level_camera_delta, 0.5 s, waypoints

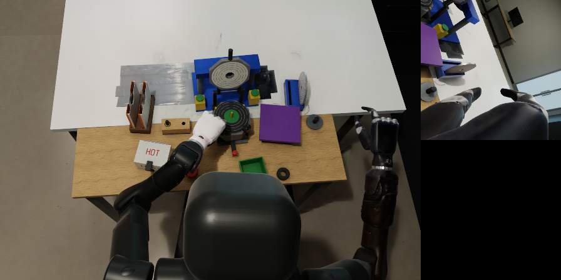R 447 924 488, -41 26 87, 32 -85 41, 25, tips -19 84 181, -20 128 191, -27 87 128, -44 92 126, -64 97 121. L 42 1064 489, 18 94 27, 53 -33 78, 14, tips -2 107 162, -3 148 168, 13 111 115, 30 104 112, 46 110 111. Camera 1180, 1 92 40, 100 -1 0

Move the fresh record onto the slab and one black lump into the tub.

R500500500500500500506t500500500i500500500 L499498502501499500506t500500500i500499500
